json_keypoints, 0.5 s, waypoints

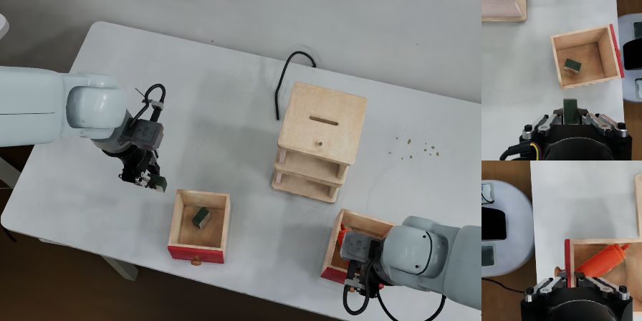R 350 -202 103, 6 12 -99, 100 -6 5, 13. L 434 216 144, 0 -17 -99, -100 3 0, 22. Camera 109 -39 1094, 39 10 -91, 24 -97 0
{"right": {"points": [343.6, -216.6, 222.3, 334.0, -201.2, 102.5, 366.5, -203.3, 104.1]}, "left": {"points": [433.7, 235.8, 262.3, 412.6, 216.2, 144.0, 454.5, 215.0, 144.1]}}

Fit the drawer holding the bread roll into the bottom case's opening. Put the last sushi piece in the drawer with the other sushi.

{"right": {"points": [358.8, -107.5, 208.4, 358.8, -92.0, 89.0, 378.7, -92.9, 90.6]}, "left": {"points": [410.3, 131.4, 260.9, 394.1, 116.8, 142.5, 412.8, 109.5, 142.5]}}
